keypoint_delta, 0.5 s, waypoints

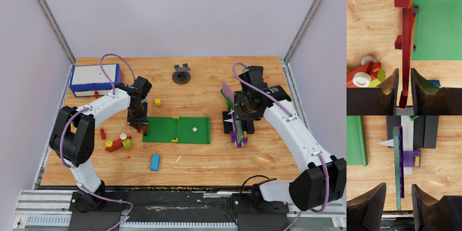R 240 768 463, 2 88 47, 100 -1 -4, 35. L -156 884 490, 2 98 20, 100 -1 -5, 13. Camera 958, -2 85 52, 100 2 0

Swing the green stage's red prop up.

R500500500495500500504500500 L495488493507499501485498502
